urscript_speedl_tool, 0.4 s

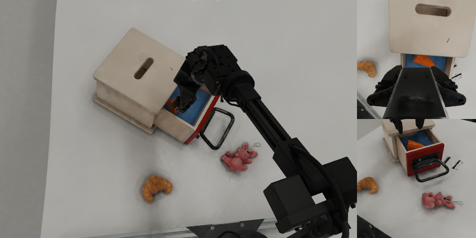R 129 624 327, -9 99 6, 44 -2 90, 51. Camera 766, 16 90 40, 98 -18 0

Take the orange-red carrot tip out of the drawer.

speedl(in_tool([-0.024, 0.033, 0.028, 0.10, 0.28, -0.62]), a=5)
rq_move(20)
